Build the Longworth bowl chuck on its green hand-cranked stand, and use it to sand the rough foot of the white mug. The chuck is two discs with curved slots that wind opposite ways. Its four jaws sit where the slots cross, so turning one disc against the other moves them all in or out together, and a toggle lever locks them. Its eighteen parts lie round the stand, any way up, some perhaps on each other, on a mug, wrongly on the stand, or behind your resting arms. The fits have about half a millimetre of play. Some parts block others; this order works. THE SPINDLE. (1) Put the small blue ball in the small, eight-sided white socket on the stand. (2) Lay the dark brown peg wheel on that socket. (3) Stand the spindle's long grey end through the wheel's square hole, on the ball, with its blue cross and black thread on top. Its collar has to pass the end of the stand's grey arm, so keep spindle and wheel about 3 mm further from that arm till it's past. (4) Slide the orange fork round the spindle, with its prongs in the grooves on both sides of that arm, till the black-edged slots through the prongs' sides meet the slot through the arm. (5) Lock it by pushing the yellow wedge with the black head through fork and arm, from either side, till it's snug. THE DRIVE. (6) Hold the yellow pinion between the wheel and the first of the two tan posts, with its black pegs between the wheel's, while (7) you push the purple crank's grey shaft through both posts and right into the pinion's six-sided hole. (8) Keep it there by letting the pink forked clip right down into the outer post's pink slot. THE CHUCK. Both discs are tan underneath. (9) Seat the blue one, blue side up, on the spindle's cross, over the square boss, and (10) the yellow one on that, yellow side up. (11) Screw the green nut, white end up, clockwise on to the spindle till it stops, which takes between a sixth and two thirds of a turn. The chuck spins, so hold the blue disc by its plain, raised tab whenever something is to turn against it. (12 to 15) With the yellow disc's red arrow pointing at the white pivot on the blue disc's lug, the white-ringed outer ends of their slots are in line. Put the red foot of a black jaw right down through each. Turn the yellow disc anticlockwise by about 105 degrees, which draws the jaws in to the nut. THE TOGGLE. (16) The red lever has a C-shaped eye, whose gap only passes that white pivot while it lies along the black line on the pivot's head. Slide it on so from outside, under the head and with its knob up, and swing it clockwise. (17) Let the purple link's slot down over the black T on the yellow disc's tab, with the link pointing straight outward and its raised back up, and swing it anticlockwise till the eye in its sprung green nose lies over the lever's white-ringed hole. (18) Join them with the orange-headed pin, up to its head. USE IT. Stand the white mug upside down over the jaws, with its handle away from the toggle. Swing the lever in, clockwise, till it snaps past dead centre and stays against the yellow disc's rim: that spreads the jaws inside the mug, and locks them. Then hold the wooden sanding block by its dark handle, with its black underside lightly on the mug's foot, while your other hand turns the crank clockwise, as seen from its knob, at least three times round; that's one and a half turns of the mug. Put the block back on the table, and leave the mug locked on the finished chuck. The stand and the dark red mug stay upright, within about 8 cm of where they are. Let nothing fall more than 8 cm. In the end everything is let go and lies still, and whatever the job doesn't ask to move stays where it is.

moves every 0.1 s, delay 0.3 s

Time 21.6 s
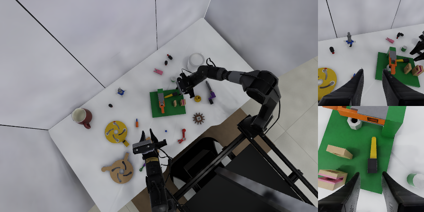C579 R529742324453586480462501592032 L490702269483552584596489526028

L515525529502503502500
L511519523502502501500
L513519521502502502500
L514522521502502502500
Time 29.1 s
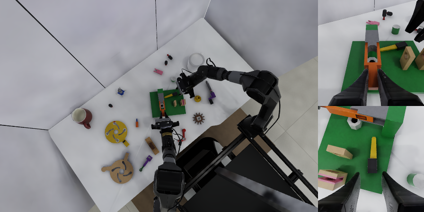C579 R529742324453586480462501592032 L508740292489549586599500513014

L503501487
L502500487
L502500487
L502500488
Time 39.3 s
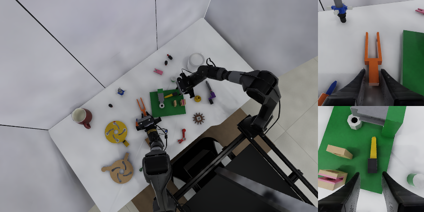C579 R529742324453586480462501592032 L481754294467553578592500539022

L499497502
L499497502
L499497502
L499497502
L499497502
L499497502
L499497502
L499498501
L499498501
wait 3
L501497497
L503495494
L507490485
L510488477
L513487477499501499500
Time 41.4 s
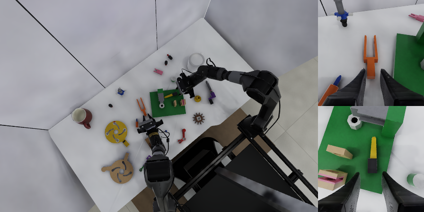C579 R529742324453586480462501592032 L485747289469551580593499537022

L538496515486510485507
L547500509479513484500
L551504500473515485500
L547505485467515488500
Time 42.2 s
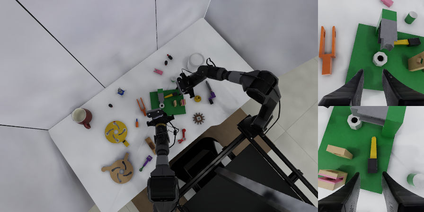C579 R529742324453586480462501592032 L508742292502583556596483521028

L506506439459505505500
L501508447467503505500
L499509457474502505500
L499509472484502503500
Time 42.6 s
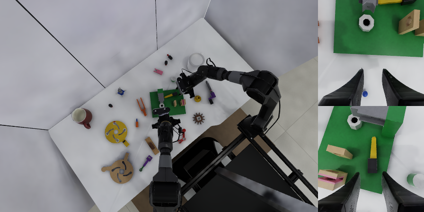C579 R529742324453586480462501592032 L513741279504597522598491518028

L500508483490501502500
L501506490494501501500
L501506492495501500500
L501505493496501500500
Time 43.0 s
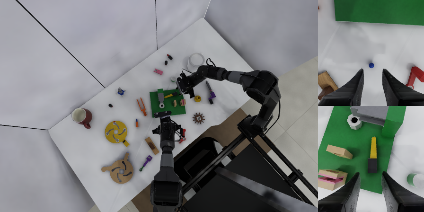C579 R529742324453586480462501592032 L512742270501600504598498518028

L501505493496501500500
L501504494496501500500
L501503495497500500500
L501501498
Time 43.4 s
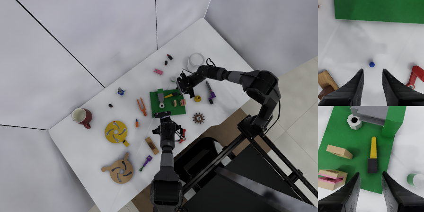C579 R529742324453586480462501592032 L512743270501600503598498518028

hold
hold
hold
L500507500
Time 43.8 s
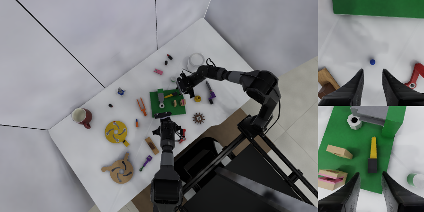C579 R529742324453586480462501592032 L512743269501600500598499518028

L500514499
L500519499
L500520498
L500518498
L500515499
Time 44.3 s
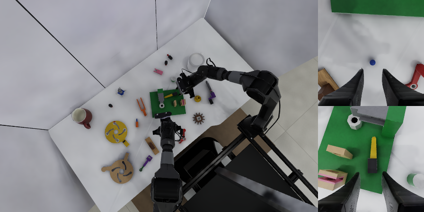C579 R529742324453586480462501592032 L512746268501600499598499518028

L500513499
L499511499
L499511499
L499511499
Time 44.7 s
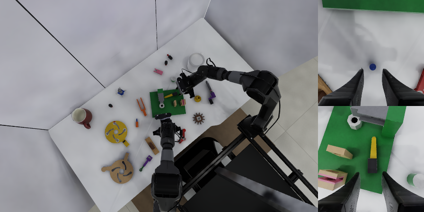C579 R529742324453586480462501592032 L513751268501600499598499518028

L499510499
L498507499
L498505499
L498503499
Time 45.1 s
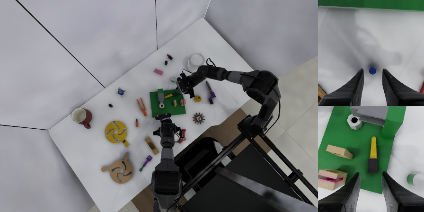C579 R529742324453586480462501592032 L513754268501600499598499518028

L498503499
L498502499
L498502499
L498502499
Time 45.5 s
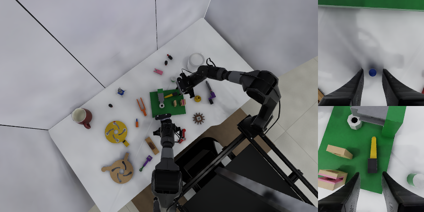C579 R529742324453586480462501592032 L513754268501600499598499518028

L498501499
hold
hold
hold
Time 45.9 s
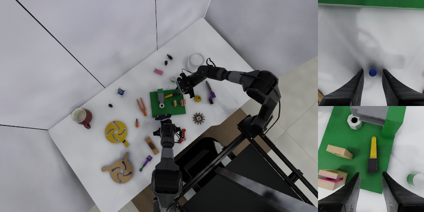C579 R529742324453586480462501592032 L513755267501600500598499518028

hold
L500500500499500501477
L500500500499500501477
L501500500499500500490
hold
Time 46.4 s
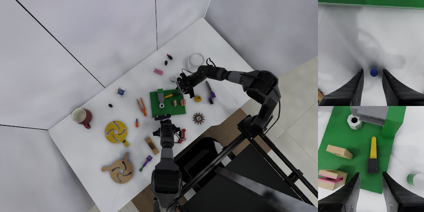C579 R529742324453586480462501592032 L512755267501600500598499518016

hold
hold
hold
hold
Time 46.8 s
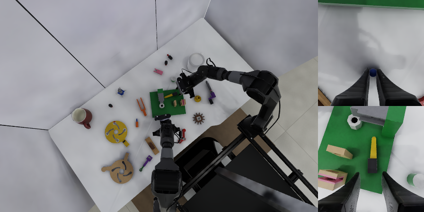C579 R529742324453586480462501592032 L512755267500600500598500518011

hold
hold
L501496500
L501492500
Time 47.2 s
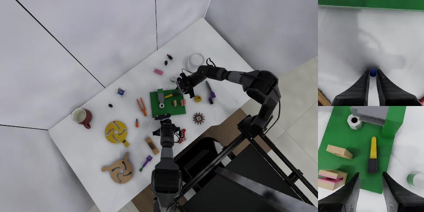C579 R529742324453586480462501592032 L512755268500600500598500518011

L501484502501500500491
L500477504
L497477511506500501491
L495481517509499502491
L491488530514499504491
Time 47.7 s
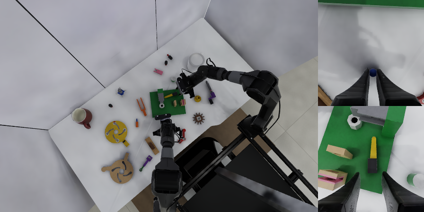C579 R529742324453586480462501592032 L512753267500600498598500517011

L487492542519498505491
L486491558526498505491
L486492566530499505491
L489491565530500503491
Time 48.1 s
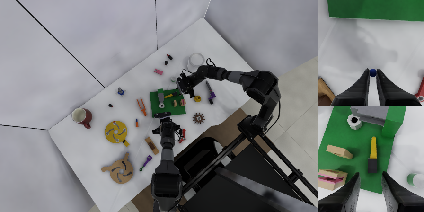C579 R529742324453586480462501592032 L510749276496599511598502518011

L493488562529501501491
L497488547522501499491
L499489534516501499491
L498491519510501499491
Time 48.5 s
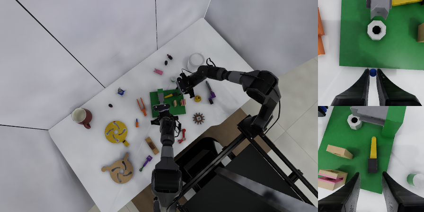C579 R529742324453586480462501592032 L508748293493593536598501518011

L498493511506500499491
L498494507504500499491
L498495505
L498495505
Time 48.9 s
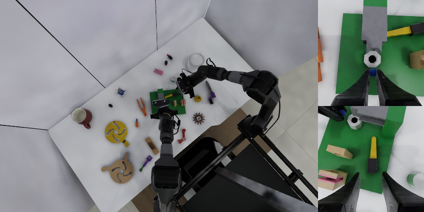C579 R529742324453586480462501592032 L508747300494588547599498517011

L497495506503500500491
L498496505
L499497503
L499498502
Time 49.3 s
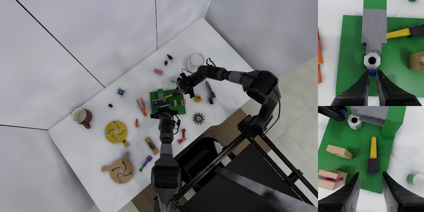C579 R529742324453586480462501592032 L507747300494588548599498517011

hold
hold
hold
L500500503
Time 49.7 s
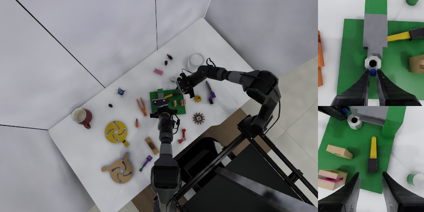C579 R529742324453586480462501592032 L507746301494587549599498517011

L500501506
L500502505
L499505504
L499506504
L499506504
L500505501
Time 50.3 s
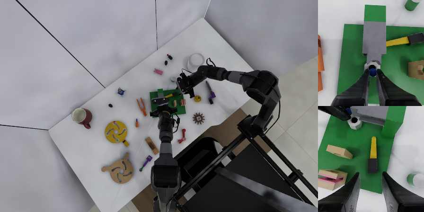C579 R529742324453586480462501592032 L507746303494586550599497517011

L500505498
L500504497
L500504497
L500504497
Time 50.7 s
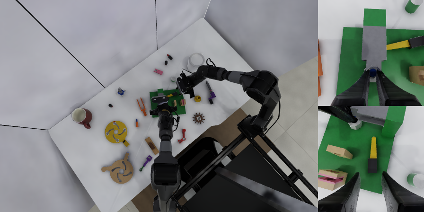C579 R529742324453586480462501592032 L507746305494586551599498516011

L500504497
L500503497
L500501498
hold
hold
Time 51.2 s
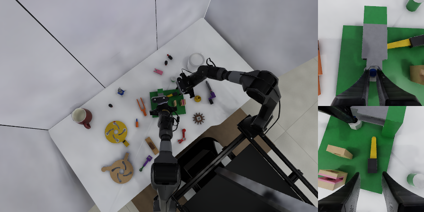C579 R529742324453586480462501592032 L507747304494587549599498517011

L500500500499500500514
L500500500500500500511
L500500500500500500508
hold
hold
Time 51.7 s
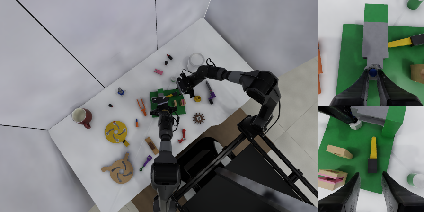C579 R529742324453586480462501592032 L507747304494587549599498517021

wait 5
R500492500498504501500 L501496498
R500484501496508502500 L502493496
R502466501491518505500 L503485491
R504451500487526508500 L503476487
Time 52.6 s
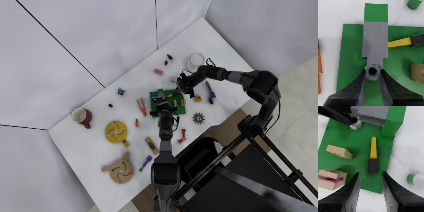C579 R529742324453586480462501593032 L507747304494587549599498517021

R506440498483532511500 L505470486500501501500
R508435497480534513500 L506469487
R511435495478534515500 L510469494501503501500
R513435493477533516500 L512470499502504501500
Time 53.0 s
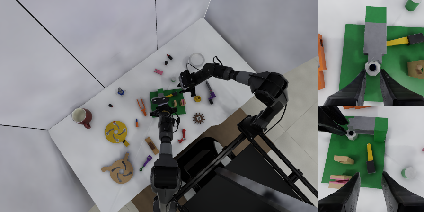C579 R530728325442580485485508599032 L507741302493587549598498517021

R514439491476530516500 L523470504500507501540
R515442490476528516500 L533469508499509502540
R513456491480521513500 L547479504494513502540
R510468493484515510500 L556491499490516503530
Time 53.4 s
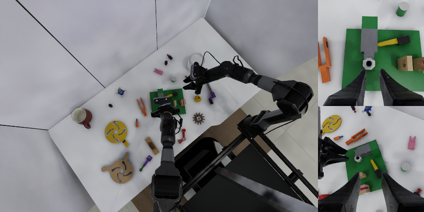C579 R535706324426567494519530594032 L510733301494586550599499514035

R505484496491508506500 L560507490486518503517
R502493497495504503500 L561520483483519504505
R500498499498501501500 L562526476481520504500
L563528472480521504500
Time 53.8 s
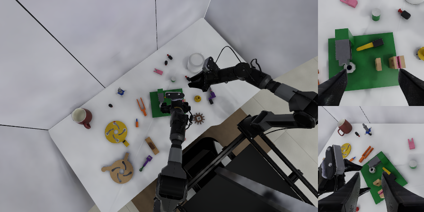C579 R539694322417556499532549581032 L527728303500590544600502498084

L561527468480521503500
L558526464480521503500
L544520469484517503500
L532514475488513502500
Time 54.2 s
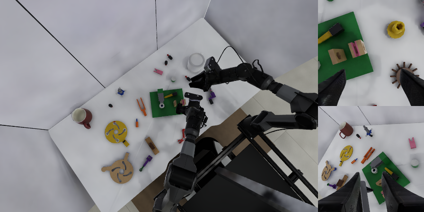C579 R539694322417556499532550580032 L547737295503597524597503475084

L517507486493507501500
L508502493496504500500
L503500496
L502499497
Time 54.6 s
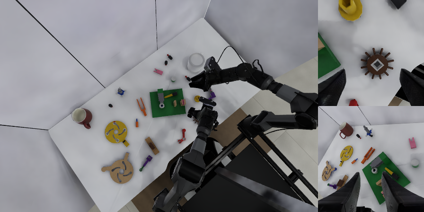C579 R539694321417556499532550580032 L559743287504599509592500460084

L502499498
L502499498
L501500498
L501500498
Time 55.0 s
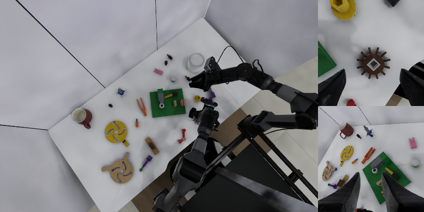C579 R539694321417556499532550580032 L560743287504599509591500460084

hold
hold
hold
hold
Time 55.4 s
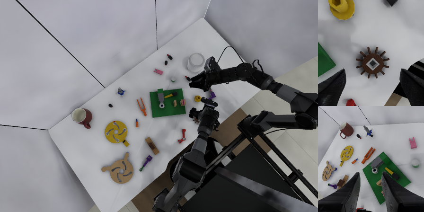C579 R539694321417556499532550580032 L560743287504600508591499459084

hold
L500507501
L500514501
L500519501
L500520502
L500519502
L499516502
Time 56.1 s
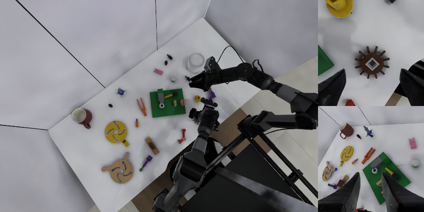C579 R539693322417556499532550580032 L560747286504600507591499459084

L499514501501499501500
L499511501
L498511502
L498511502
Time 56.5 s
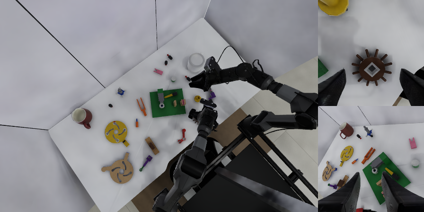C579 R539693322417556499532550580032 L560751286504600507591499459084

L498511502
L498508502
L497506501
L497503501
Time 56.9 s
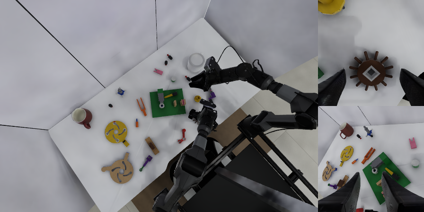C579 R539693322417556499532550580032 L561754287504600507591499459084

L497503501
L497502502
L497502502
L498502501
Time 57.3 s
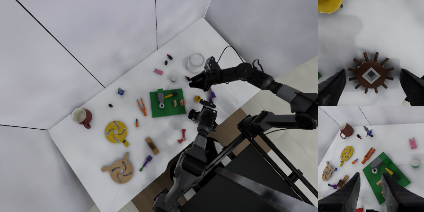C579 R539693322417556499532550580032 L561754286504600506591499459084

L498501501
hold
hold
hold
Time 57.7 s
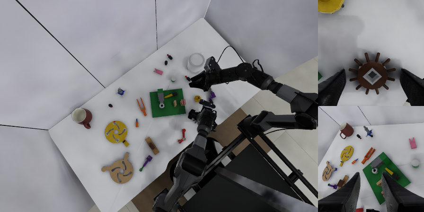C579 R539693322417556499532550580032 L560755287503600507591500459084

L499500500500500499476
L500500500500500499476
L500500500500500500487
L500499500500500500491
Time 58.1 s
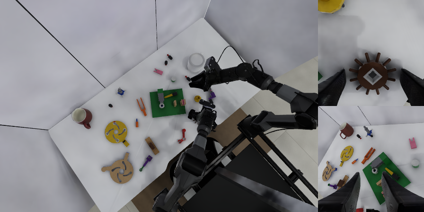C579 R539693322417556499532550580032 L560755287503600507591500459073

L500499500500500500491
L500499500500500500491
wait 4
L500496500
L501493500
L501483499
L502474499500501499490
L503466496
L505462493501501497490
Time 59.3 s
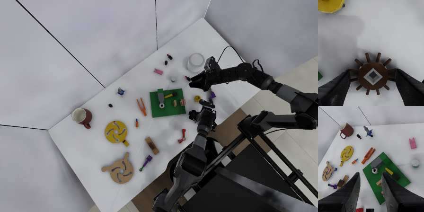C579 R539693322417556499532550580032 L560755287503600508591500459069

L507459487501502495490
L509458480500502494490
L503456474500502493490
L496453472499501492490
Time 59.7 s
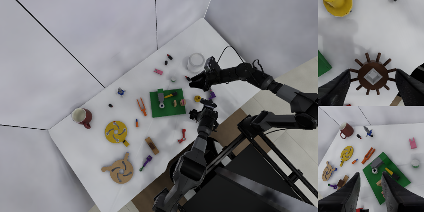C579 R539693322417556499532550580032 L560744286505599509591499459069

L482460480500499493490
L471469490500497495490
L467479496500496496490
L464488501500495498490
